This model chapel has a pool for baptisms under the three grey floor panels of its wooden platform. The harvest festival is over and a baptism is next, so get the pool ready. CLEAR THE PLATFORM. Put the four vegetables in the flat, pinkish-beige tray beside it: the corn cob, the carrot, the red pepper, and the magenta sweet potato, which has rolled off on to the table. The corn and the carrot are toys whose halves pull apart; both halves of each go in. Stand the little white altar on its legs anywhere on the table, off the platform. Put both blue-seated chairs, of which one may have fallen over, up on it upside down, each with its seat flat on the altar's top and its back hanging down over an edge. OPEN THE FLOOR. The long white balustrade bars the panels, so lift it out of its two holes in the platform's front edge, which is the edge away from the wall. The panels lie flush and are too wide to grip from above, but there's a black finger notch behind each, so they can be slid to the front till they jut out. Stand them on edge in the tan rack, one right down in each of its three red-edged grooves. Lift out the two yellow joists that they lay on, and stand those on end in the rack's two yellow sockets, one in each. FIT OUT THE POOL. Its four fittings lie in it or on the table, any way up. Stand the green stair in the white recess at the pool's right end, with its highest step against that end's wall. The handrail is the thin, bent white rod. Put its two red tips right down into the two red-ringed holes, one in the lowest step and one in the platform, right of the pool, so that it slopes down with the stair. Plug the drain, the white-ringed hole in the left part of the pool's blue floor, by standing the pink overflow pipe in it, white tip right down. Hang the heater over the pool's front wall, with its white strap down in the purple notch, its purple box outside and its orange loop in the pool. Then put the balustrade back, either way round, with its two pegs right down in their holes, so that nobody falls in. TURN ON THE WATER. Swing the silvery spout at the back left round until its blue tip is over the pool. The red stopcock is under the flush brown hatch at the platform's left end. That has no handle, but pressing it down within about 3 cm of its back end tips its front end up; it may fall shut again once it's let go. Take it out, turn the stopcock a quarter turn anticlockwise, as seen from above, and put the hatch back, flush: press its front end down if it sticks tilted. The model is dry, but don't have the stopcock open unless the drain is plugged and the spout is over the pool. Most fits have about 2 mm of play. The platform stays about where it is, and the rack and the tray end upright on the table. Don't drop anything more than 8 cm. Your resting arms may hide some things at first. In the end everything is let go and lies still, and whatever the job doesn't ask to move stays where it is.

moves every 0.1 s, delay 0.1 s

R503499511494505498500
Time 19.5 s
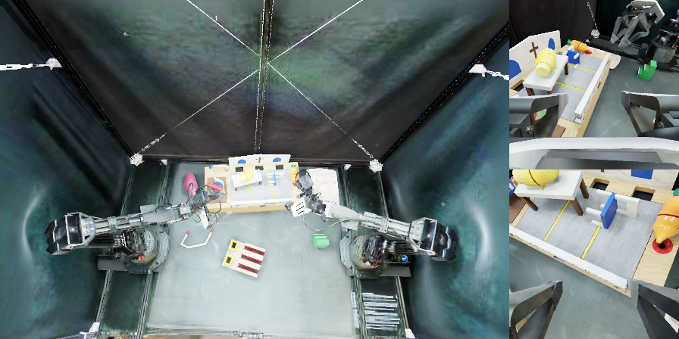C565 R544768343451577541418473450065 L483760334589533531464510593066

R507498523488510497500
R508493534485515497500
R508490538484517497500
R506489537484516497500
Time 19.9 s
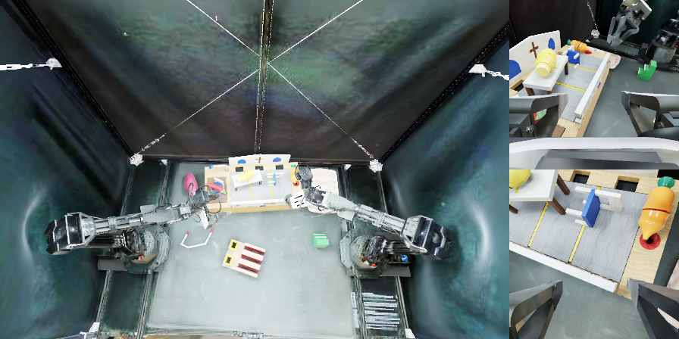C565 R547770349459585534411472464065 L483760334589533531464510593066

R506489537484515497500
R507489537484515497500
R508489537484516497500
R507488536485515497500
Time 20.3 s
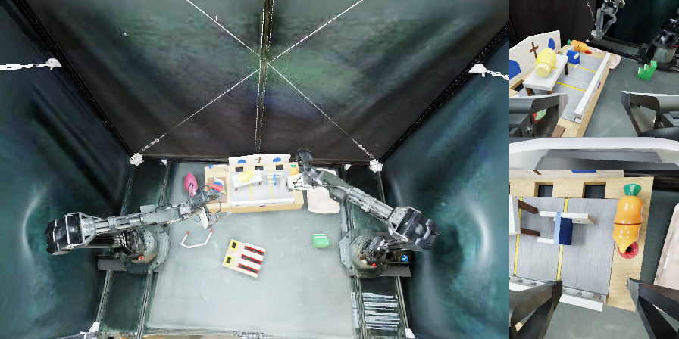C565 R549769360470593521405473487065 L483760334589533531464510593066

R508488537485515497500
R508488536486515497500
R508488532487514498500
R506489526491511499500
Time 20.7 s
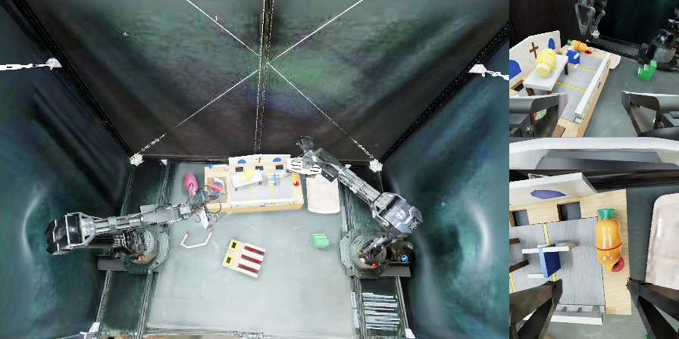C565 R552769371479598507403478508065 L483760334589533531464510593066

R504494519495507500500
R502499513498504501500
R501501510499503501500
R501500509500503501500
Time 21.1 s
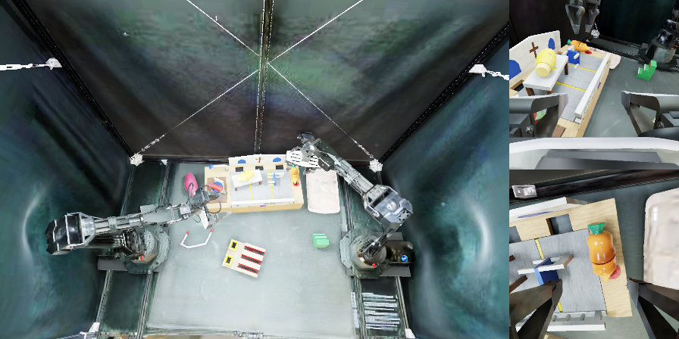C565 R553770375482598500403482517065 L483760334589533531464510593066

R501499509501503502500
R501498509501503502500
R501499509501503502500
R502499509501503501500
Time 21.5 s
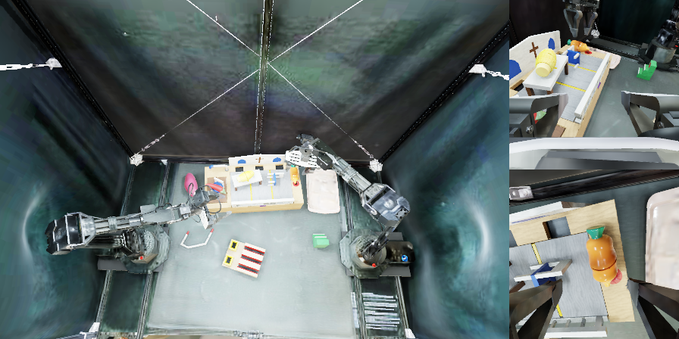C565 R553773376482598498403482519065 L483760334589533531464510593066

R502497508
R502494507
R502492507
R502491506
